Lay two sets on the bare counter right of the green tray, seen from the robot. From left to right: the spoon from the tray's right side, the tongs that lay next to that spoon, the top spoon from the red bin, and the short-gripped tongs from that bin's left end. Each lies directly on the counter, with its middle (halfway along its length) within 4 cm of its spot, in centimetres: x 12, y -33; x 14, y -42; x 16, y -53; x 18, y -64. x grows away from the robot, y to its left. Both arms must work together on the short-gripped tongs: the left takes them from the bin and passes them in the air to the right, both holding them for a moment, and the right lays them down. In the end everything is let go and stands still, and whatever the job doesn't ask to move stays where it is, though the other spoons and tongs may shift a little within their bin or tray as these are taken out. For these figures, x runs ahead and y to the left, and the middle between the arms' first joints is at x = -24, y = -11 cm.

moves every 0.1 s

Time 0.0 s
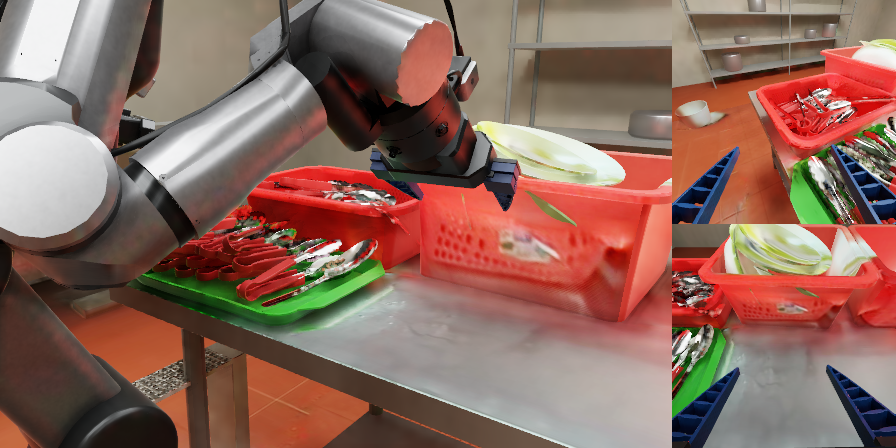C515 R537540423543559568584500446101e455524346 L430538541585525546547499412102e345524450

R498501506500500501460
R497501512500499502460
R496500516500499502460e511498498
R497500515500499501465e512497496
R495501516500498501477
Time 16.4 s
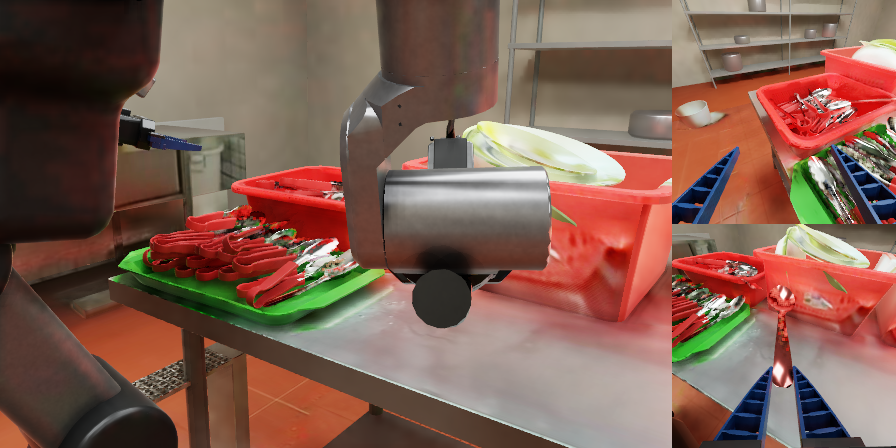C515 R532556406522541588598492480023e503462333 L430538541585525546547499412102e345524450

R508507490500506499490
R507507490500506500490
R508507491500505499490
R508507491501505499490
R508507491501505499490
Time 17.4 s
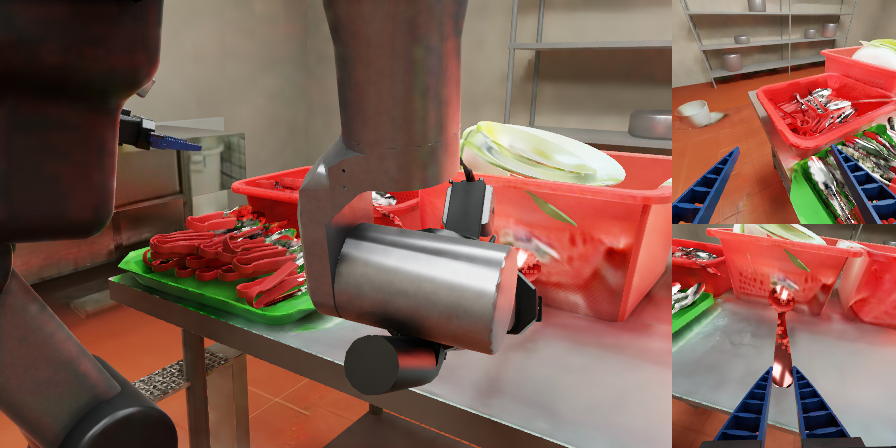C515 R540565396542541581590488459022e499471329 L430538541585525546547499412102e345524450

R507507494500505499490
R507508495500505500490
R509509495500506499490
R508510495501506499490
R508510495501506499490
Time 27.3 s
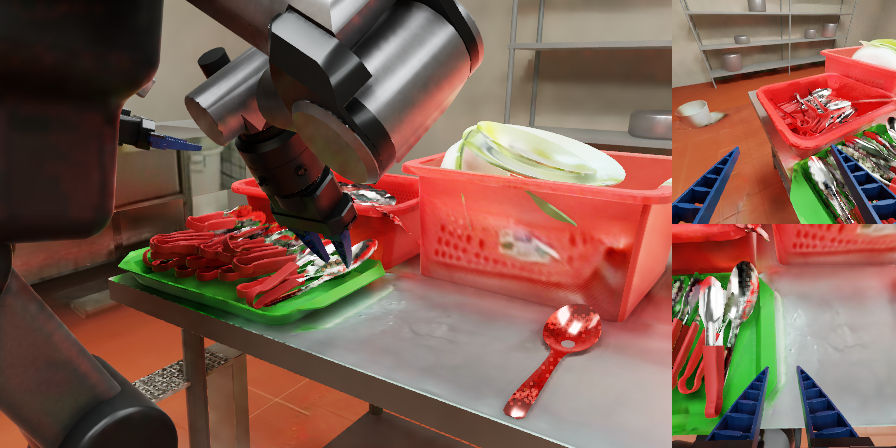C515 R499567446534583544580500439032e508504360 L430538541585525546547499412102e345524450

R488499513498500501500
R488499513498500501500
R488499512497501501500
R488499513498501501500
R491499510499500501500
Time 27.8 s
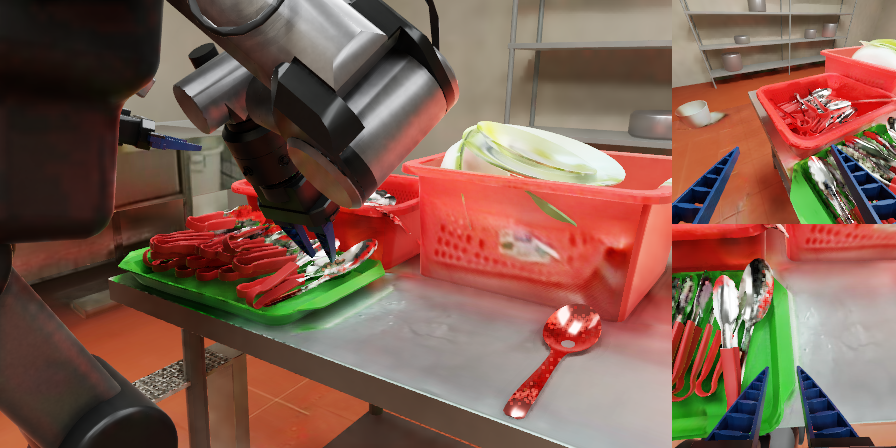C515 R494566452534585540578498438032e506511372 L430538541585525546547499412102e345524450

R491500509498501501500
R490500510
R488499513498501501500
R489499512
R489499514498501501500
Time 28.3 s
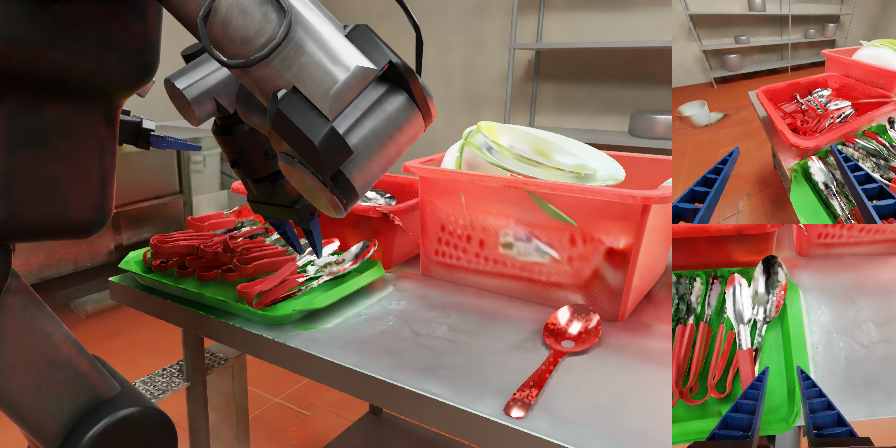C515 R489567456534587535577496436032e504515382 L430538541585525546547499412102e345524450

R489500512e500500526
R490499512498500500500e501497525
R493499509
R492500510499500500500
R493501509
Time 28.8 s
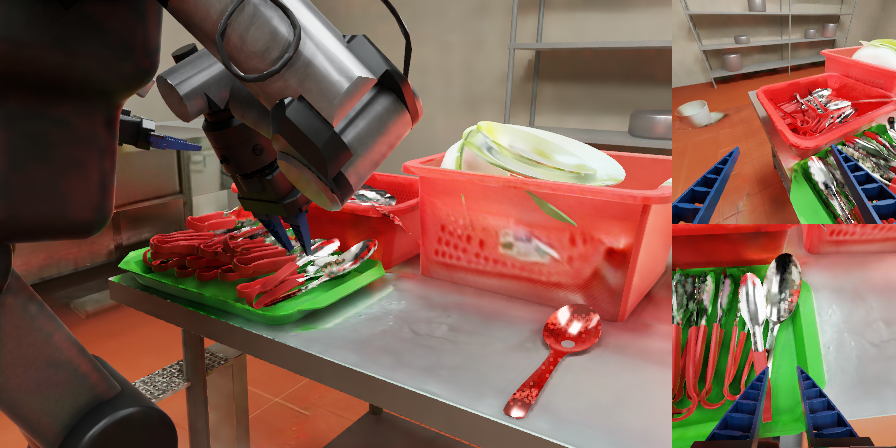C515 R485567461534588532576495435032e502516391 L430538541585525546547499412102e345524450

R493500509e503494515
R494501507e505492514
R496500508
R495500506
R494500506
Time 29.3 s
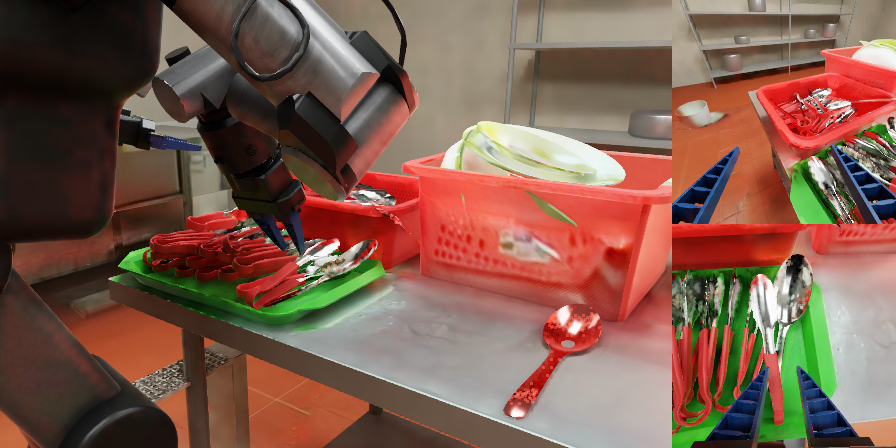C515 R483568464534588532576495435032e503514397 L430538541585525546547499412102e345524450

R495500505e504492512
R496500505e507489512
R499499505
R498500504500500500500
R496500504
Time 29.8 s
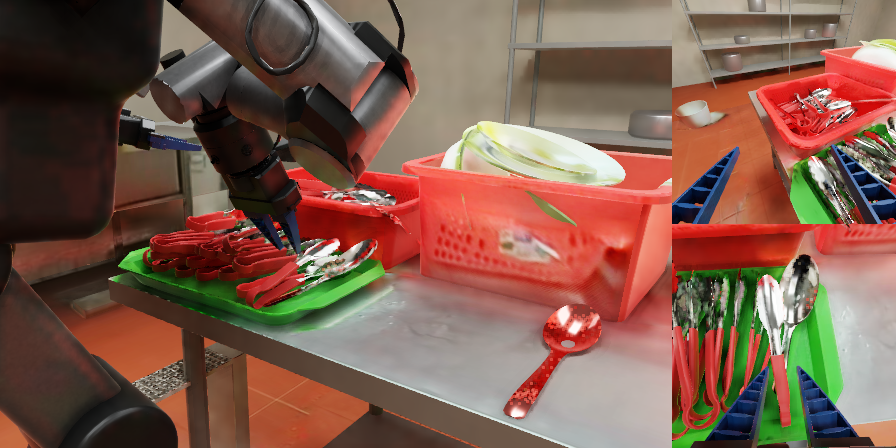C515 R481568466534589532576495435032e504512401 L430538541585525546547499412102e345524450

R496500505e504490512
R496500505e506487514
R498499505
R497500504
R496500504
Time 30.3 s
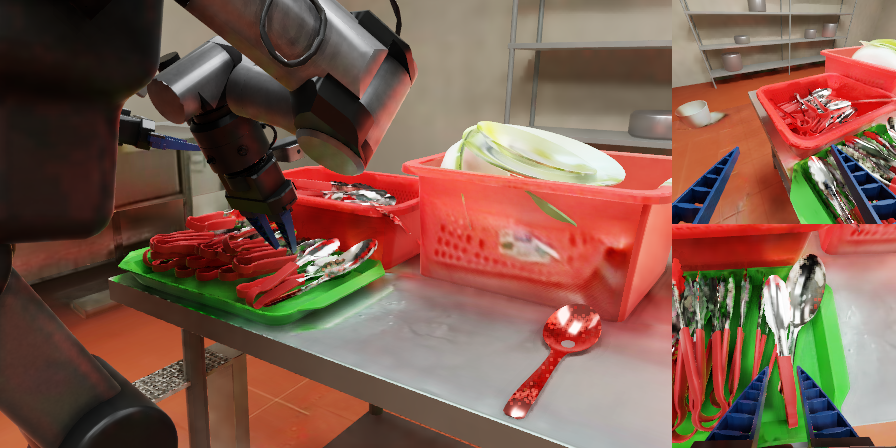C515 R480568468534589532575495435032e505509405 L430538541585525546547499412102e345524450

R497500504e504489512
R498500503e505489510
R501498503
hold
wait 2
R502503499501496503500
